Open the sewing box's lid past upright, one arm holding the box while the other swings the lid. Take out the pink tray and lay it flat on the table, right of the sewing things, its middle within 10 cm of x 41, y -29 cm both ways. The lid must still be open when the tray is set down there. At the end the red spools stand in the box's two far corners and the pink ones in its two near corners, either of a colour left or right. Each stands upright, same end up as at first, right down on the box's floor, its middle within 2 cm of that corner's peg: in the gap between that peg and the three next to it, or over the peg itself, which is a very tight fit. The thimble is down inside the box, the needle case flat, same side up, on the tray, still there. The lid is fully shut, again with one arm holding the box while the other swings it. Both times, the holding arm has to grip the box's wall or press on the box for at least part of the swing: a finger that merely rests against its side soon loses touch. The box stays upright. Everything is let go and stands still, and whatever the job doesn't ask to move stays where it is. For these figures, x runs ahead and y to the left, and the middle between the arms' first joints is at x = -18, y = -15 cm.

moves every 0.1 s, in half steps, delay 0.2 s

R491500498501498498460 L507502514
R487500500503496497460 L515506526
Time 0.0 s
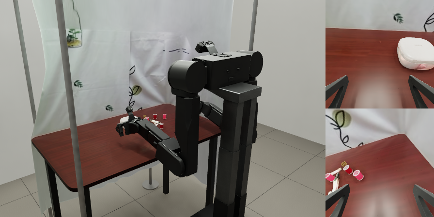C520 R531657679439534571579529554099e611657587 L446656606440534572576497565097e516656508

R467500493505490494460 L534508565498504499500
R451502490506486490460 L551514598497508497500
R428502489508480488460e490498552 L563518621497510495500
R418500488509478487466e487498562 L563522621495508496500
R415502486513474482485 L548532601495506496500e480498567
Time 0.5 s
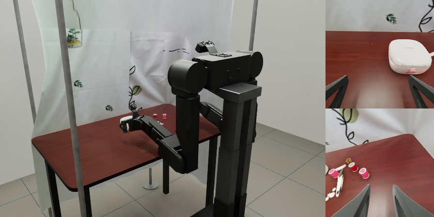C520 R525656676435535568576524560025e609657590 L451656618440534572577500564097e516657517

R415504486511476483500 L534542581495506496500e468496547
R414506484511476483500 L514546546494506498500
R417506487510478485500 L497546519
R428506489509480487500 L499530507
R440508491508484488500 L499518504e471496494
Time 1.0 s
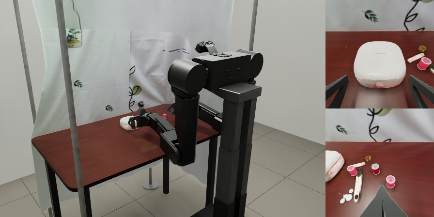C520 R504656671427537557564509577000e603657602 L459661638443536574579500561097e514657531

R458508494505488491500 L499506502e467496490
R471508497502492491500e490492533 L500504503497504503500
R487506502502498494500e498494524 L498508499
R493504505 L502508501
R502506510 L500508500
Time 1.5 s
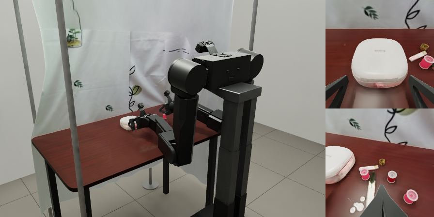C520 R493656668423540550555501583000e597656609 L459663638443537573579499561097e511657530

R504506508 L500504500
R504506508
R504506508
R502504507
hold
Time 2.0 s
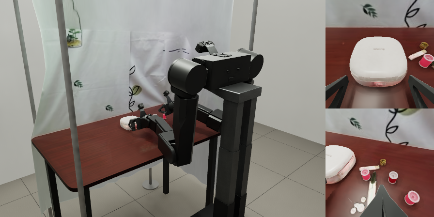C520 R493656668424541550555500583000e597655610 L459664638444538574579499561097e510657530

hold
hold
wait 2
L498504506e495498503
L490512515500498500500e486496514
L487516518e483496517
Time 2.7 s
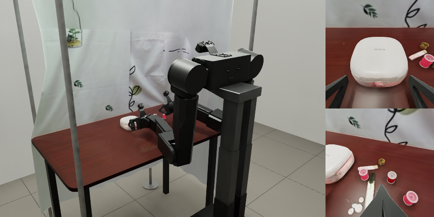C520 R493657669424541550555500583000e597655611 L459664638444538574579499561097e510657530

L494512510e488498511
L499508502
L503508497
L501504498
L501504498
